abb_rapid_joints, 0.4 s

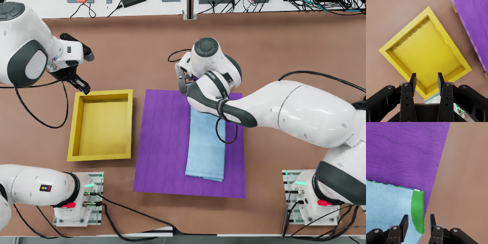R joints 99 28 -50 -110 19 133 -60, 408 -33 172, 13 3 -99, 97 18 14, 38. L joints -7 -37 -10 -144 -6 106 21, 334 405 340, 0 0 -100, -59 -81 0, 40. Camera -42 23 1043, 32 2 -95, -1 -100 -3
T_ROB_R: MoveAbsJ [98.6,27.6,-50.2,-110.5,19.1,132.8,-60.2], vmax, fine, tool0;
T_ROB_R: g_MoveTo 38.3;
T_ROB_L: MoveAbsJ [-7.0,-37.3,-10.1,-144.0,-5.6,106.5,21.0], vmax, fine, tool0;
T_ROB_L: g_MoveTo 40.3;

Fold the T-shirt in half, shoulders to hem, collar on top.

T_ROB_R: MoveAbsJ [97.7,29.8,-49.7,-111.2,20.8,135.0,-59.2], vmax, fine, tool0;
T_ROB_R: g_MoveTo 37.8;
T_ROB_L: g_MoveTo 39.9;
